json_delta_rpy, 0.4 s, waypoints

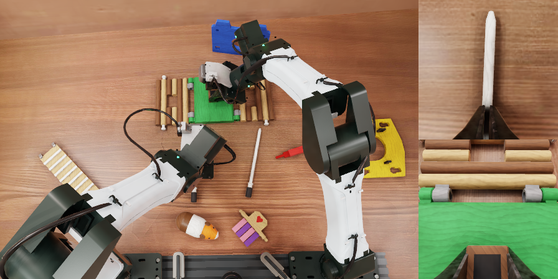R 441 22 36, -1 67 -74, 100 2 0, 26. L 262 73 22, 39 -2 -92, -4 -100 1, 7. Camera 50 10 786, 33 3 -94, -1 -100 -4

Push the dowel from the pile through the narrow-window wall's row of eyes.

{"right": {"position": {"x": -0.1, "y": 0.0, "z": 0.0}, "grip": 0.00}, "left": {"position": {"x": 13.3, "y": 7.0, "z": -2.3}, "rotation": {"roll": 0.2, "pitch": -1.2, "yaw": 3.3}, "grip": 0.00}}
